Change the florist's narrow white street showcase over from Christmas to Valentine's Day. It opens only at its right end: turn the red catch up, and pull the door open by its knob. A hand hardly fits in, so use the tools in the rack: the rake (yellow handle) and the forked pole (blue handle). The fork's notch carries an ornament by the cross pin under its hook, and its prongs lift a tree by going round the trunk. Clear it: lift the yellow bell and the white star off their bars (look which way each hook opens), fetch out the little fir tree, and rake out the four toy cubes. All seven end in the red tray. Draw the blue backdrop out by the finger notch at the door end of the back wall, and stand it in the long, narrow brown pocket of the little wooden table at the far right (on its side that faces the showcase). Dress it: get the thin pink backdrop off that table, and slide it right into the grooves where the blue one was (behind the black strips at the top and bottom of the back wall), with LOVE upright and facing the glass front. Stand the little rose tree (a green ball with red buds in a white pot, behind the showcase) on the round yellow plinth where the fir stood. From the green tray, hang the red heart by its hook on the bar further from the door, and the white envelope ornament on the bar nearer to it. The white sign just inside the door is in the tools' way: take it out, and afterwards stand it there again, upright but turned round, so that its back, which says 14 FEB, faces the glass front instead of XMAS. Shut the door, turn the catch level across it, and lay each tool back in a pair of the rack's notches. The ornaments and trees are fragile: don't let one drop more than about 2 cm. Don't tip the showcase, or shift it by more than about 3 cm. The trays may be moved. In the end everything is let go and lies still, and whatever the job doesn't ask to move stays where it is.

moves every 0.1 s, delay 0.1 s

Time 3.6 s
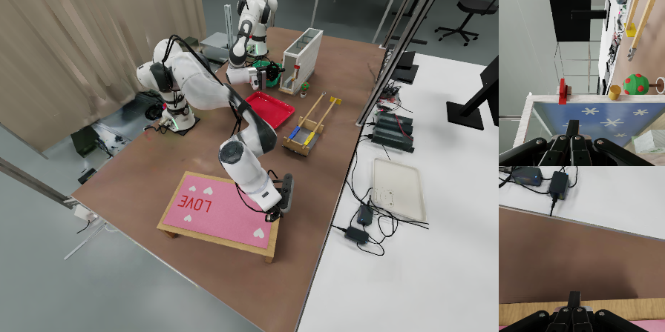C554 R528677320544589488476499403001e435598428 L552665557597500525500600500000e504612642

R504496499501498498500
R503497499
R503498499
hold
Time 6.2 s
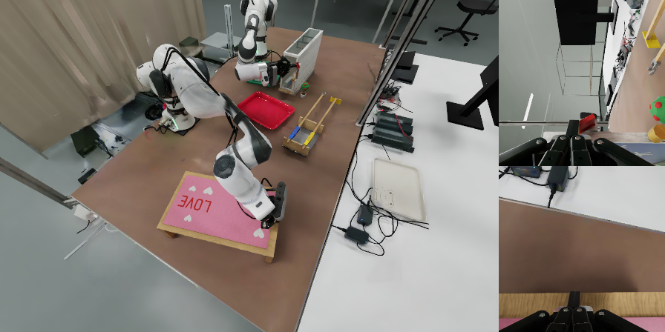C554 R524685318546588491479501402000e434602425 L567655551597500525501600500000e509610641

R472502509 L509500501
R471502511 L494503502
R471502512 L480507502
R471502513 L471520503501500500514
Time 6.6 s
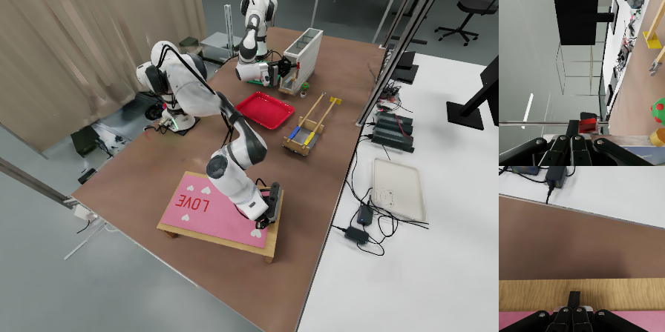C554 R520685318547588490479501402000e432598426 L568655551597500525501600500000e509610641

R471502514 L464533503501499500511
R471502514 L471549505500498500526
R471502514 L481560506500497501516
R471502514 L497560508499496501526
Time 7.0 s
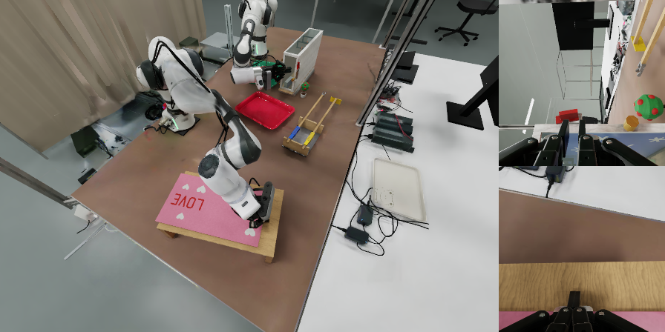C554 R514685319547588491479501402000e429594426 L559663549598499521501600502019e506616641

R471502514 L508556509498495501517
R471502514 L518538509496495500513
R471502515 L522523508496496501507
R471502515 L521511506495497502500
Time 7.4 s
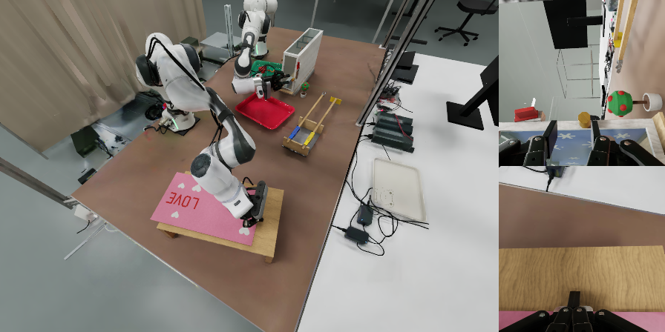C554 R508685320547588491479501402000e426589427 L562678552597497523502600504041e505628640

R471502515 L519505505496498503500
R470503515 L514503505496498502500
R470502514 L509502505497499502500
R470502514 L504502505497499502500
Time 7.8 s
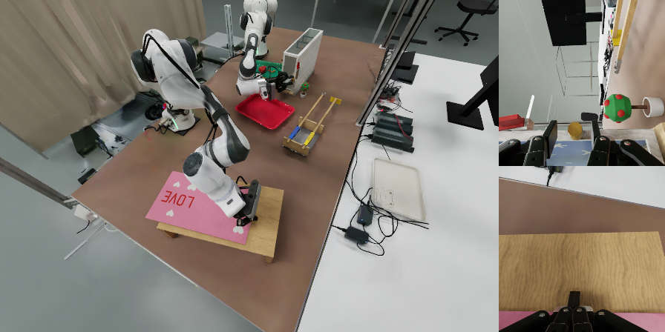C554 R503685321547588491479501402000e424586428 L568679552597498525502600503042e508629640

R470503515 L501501505497500502500
R471503515 L500501505497500502500
R471503515 L500501505497500502500
R471502515 L500501506497499502500
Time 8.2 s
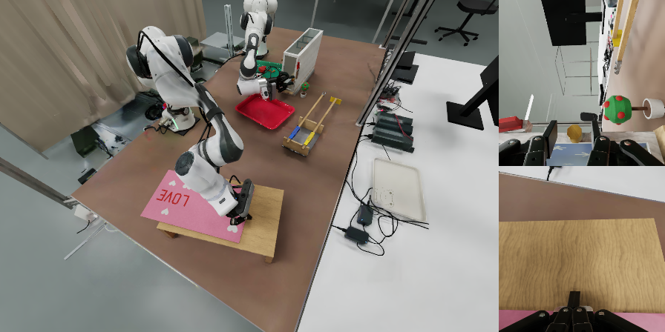C554 R497685322547588491479501402000e421583429 L568679552597498525501600502042e508629640

R470503515 L500502506
R475503514 L500502506
R481502513 L500503505
R486502512 L500504504
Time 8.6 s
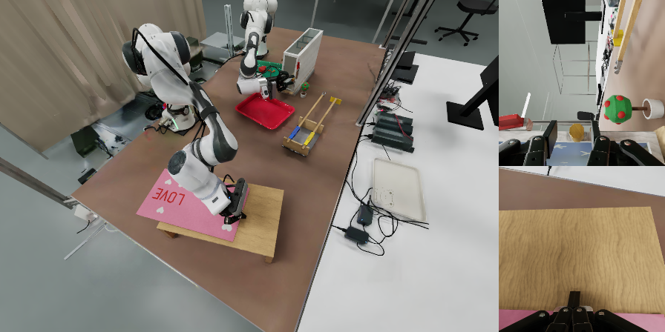C554 R492685322547588491479501402000e419581430 L568678552597500525500600499042e508627640

R489502511 L500504503
R493494510 L500503502
R495486510
R495481522500501505500
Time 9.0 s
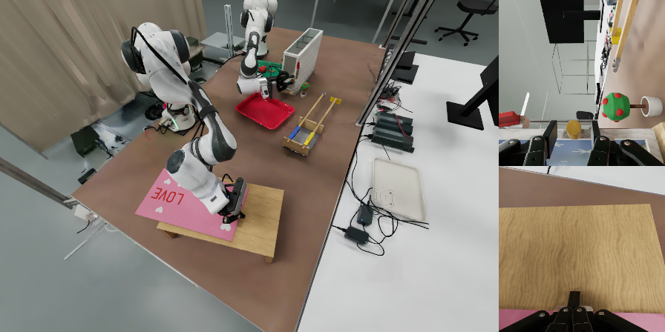C554 R492684323547588490479501402000e419579431 L568680554597500525500600500042e509626640

R494479534502501510500
R489484552504501516500
R485489566506502521500
R480492574506502524500
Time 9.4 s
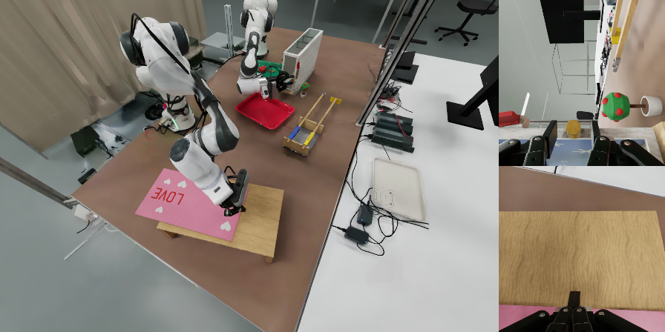C554 R492679329541591491480500402000e419575435 L568679554597500525500600500042e509625640

R476493577507503525500
R473496574506504524500
R471497569505504523500
R472501558504504519500
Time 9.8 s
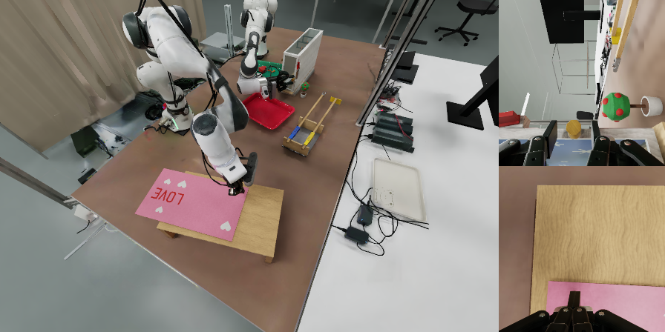C554 R490677350517598497481500402000e421566447 L568679553597500525500600500042e509625640

R474504548503504516500
R477506536502504512500
R479506528502504510500
R481504521501504508500
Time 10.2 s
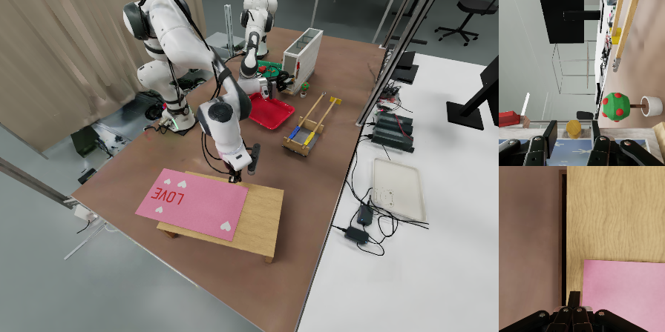C554 R486679361506600500481501402000e422563452 L568679553597500525500600500042e509625640

R483502517501503508500
R486500513500503506500
R487498510500503505500
R488498509499503504500
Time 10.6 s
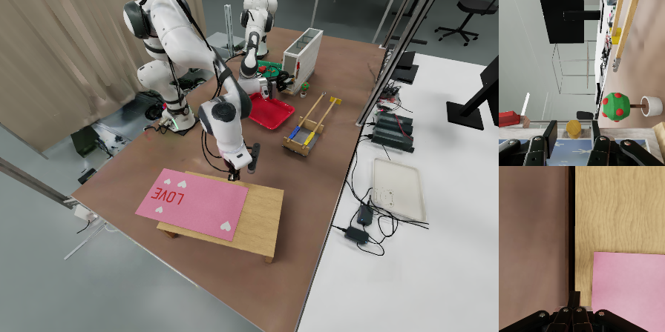C554 R485680363504600501481502402000e422562453 L568679553597500525500600500042e509625640

R488497508499503504500
R488497508499503504500
R489497507499503504500
R491498507499503503500
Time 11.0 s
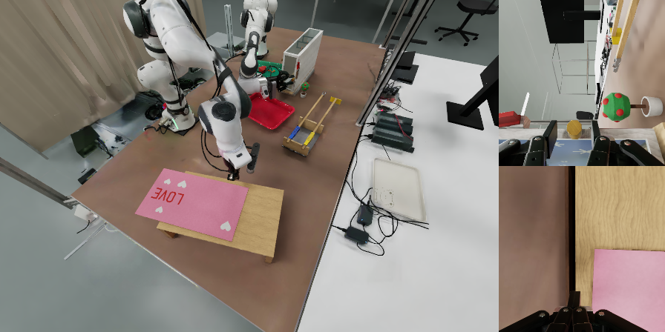C554 R484680364502600501480501402000e421562454 L568679553597500525500600500042e509625640

R494498505500502502500
R497499503
hold
hold
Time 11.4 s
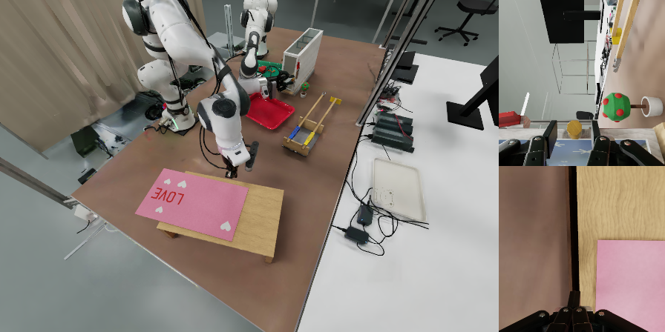C554 R482679366500600500478500402000e421561455 L568679553597500525500600500042e509625640

R500501498
R501501499
R501501499
R501501499
R501501499
R501501499
R501501499
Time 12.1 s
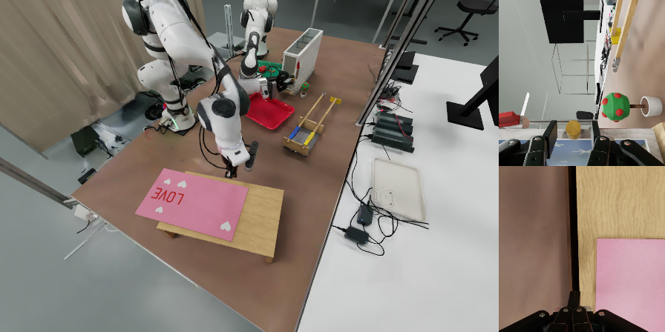C554 R482679366500600500478500402000e421561455 L568679553597500526500600500042e509626640

R501501499
R501501499
R508508494500502500500
R516516489500504500500
R516515489500504500500
R514513490
R511510491
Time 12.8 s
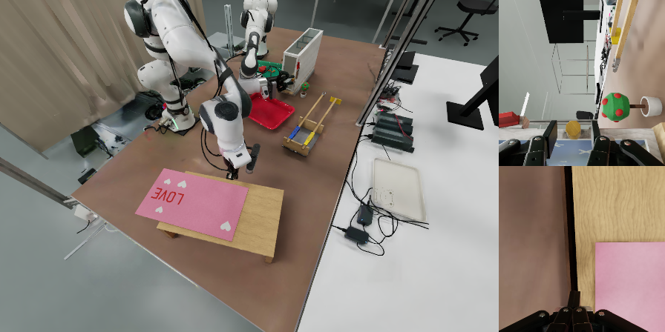C554 R483681365499600500476500403000e422562454 L568679553597500526500600500042e509626640

R508508491
R507507490
R506508490
R505509489
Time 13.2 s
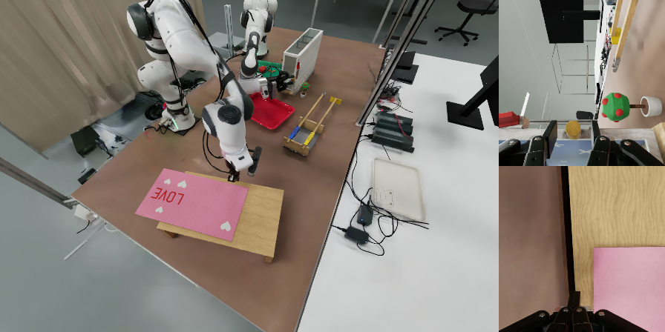C554 R484683364498600501476500403000e424564453 L568679553597500526500600500042e509626640

R504509489
R503509485499502498500
R501508481499504498500
R499506476499506498500
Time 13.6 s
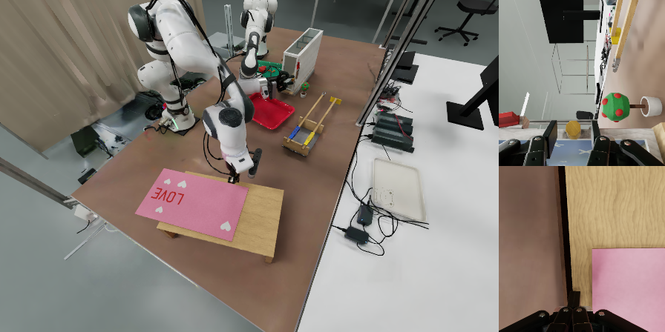C554 R484685363498600501475500403000e425565452 L568679553597500526500600500042e509626640

R498505472499508497500
R498504471499509497500
R498504471500510497500
R498504472500510498500
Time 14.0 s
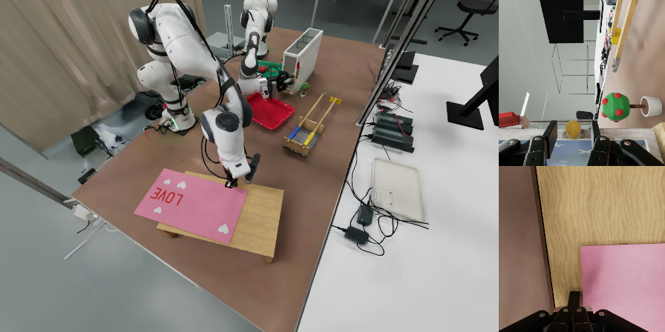C554 R482685357498600500470499405000e425566449 L568679553597500526500600500042e509626640

R497505472501511498500
R497505473501511498500
R497505473501510498500
R497505473501510498500
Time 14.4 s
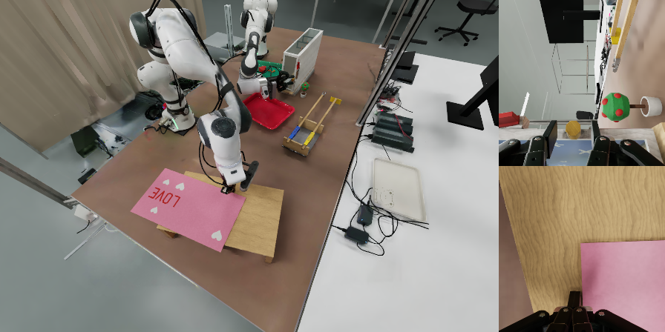C554 R480685351498600499461498408000e426569446 L568679553597500526500600500042e509626640

R497504473501510498500
R497504473501510498500
R497505473501510498500
R497505473501510498500
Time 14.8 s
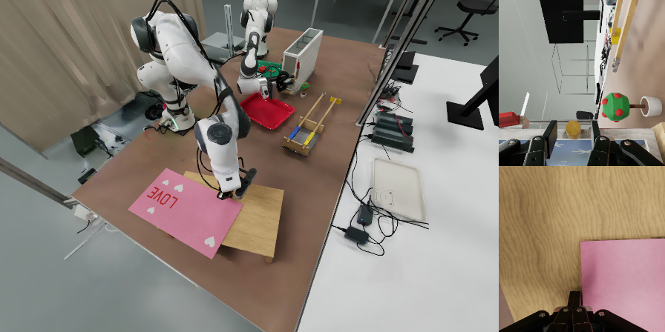C554 R477685344498600499452498412000e427572443 L568679553597500525500600500042e509626640

R496505473501511497500
R496505472502511497500
R496505472502510497500
R497505474501509498500
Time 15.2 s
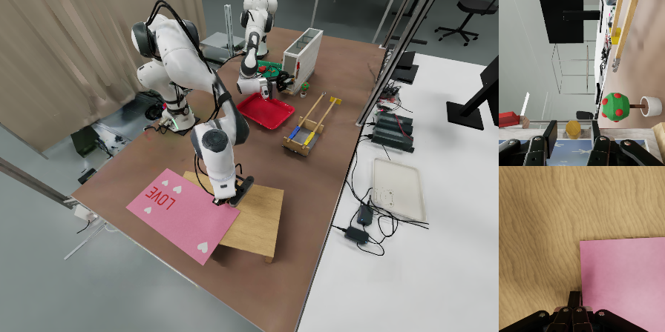C554 R475685338498600499446498416000e427575440 L568679553597500525500600500042e509626640

R498505476501508498500
R500506480501507498500
R502505483501506498500
R502505487501505498500
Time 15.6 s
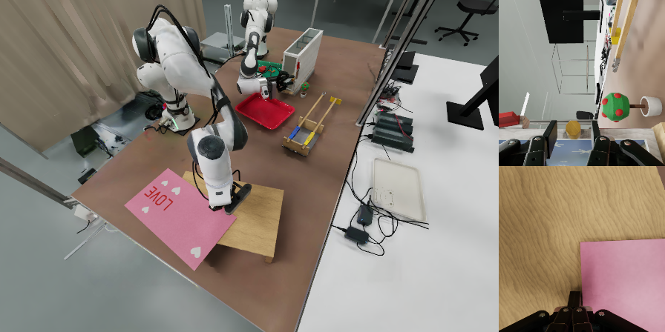C554 R474685333498600499440498420000e428578437 L568679553597500525500600500042e509626640

R503505491501503497500
R503504493501503497500
R503504494501502497500
R503504494501502497500
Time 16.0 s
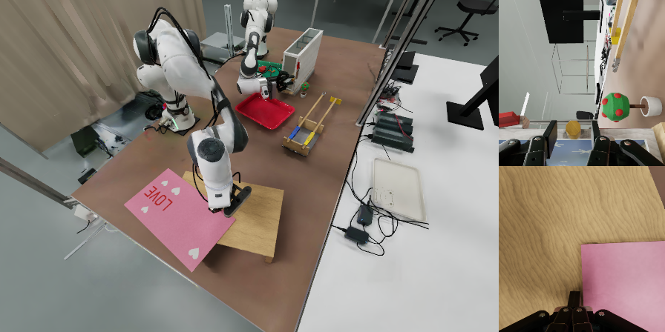C554 R474685332498600499438498421000e428579436 L568679553597500525500600500042e509626640

R502503495
R501503496
R501503498
R501502500
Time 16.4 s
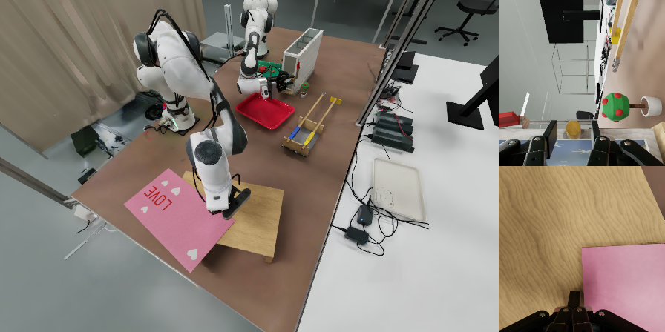C554 R474686330500600500437500422000e428580435 L568679553597500525500600500042e509626640

R501502501
R501502501
R501502501
R501502501
R501502501
R501502501
R501502501
R501502501
